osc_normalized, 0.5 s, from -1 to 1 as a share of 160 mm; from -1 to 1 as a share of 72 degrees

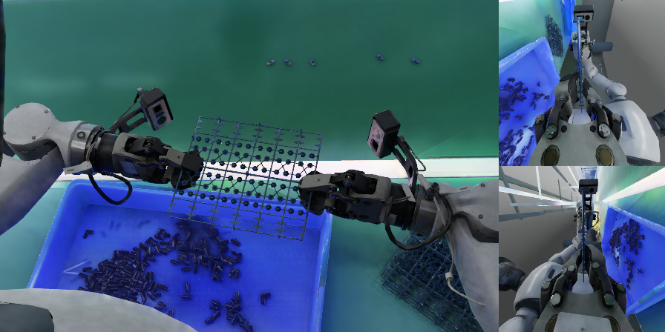R 389 -169 183, 21 98 7, 1 7 -100, 5. L 416 -12 192, -15 -99 -5, -1 -5 100, 5. Camera -3 -199 858, 53 14 -84, 7 -99 -12

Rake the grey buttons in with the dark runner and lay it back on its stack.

[-0.001, -0.004, -0.004, -0.001, 0.000, 0.000, 1.00, 0.004, 0.009, -0.003, 0.000, 0.000, 0.001, 0.54]
